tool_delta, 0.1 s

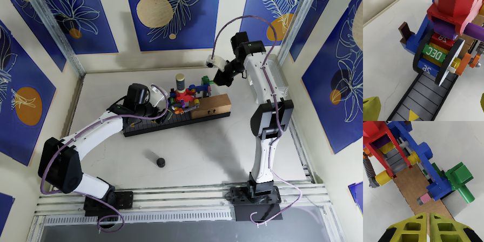R 126 692 634, -51 83 21, 37 -1 93, 0. L -117 749 550, 46 65 61, 74 11 -67, 92. Camera 941, -3 85 53, 100 3 0

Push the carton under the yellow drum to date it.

R476503499505503491500 L482500502488490512501
